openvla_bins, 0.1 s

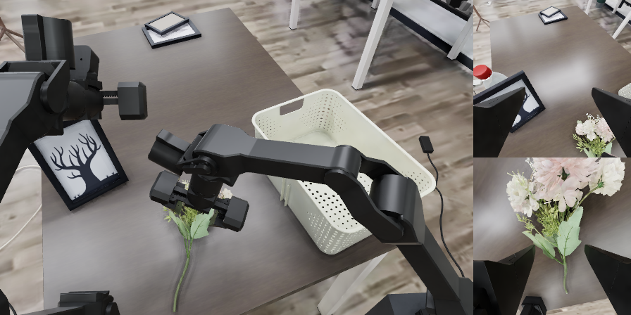R -88 125 678, -24 57 79, 93 36 3, 66. L -245 -102 603, -1 -14 99, 100 -2 0, 86. Camera 682, -1 -64 -77

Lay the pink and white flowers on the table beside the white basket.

130 121 121 130 126 132 196 128 128 128 128 128 128 255
